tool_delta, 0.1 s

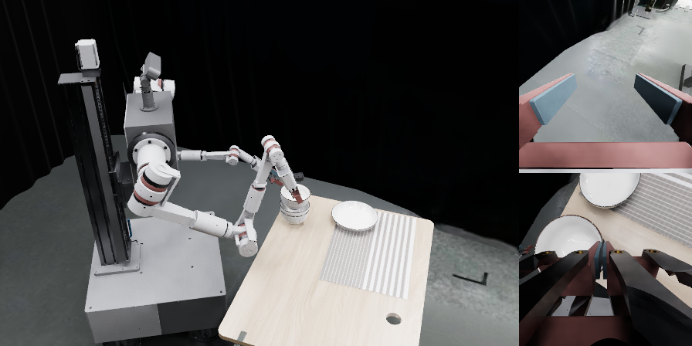R 148 1166 1531, 37 90 21, 22 13 -97, 3. L 109 1540 2188, 74 66 13, 17 1 -99, 78. Base. Camera 1318, 0 56 83, 100 0 0

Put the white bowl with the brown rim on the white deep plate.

R513496471500500500497 L500500500500500500500
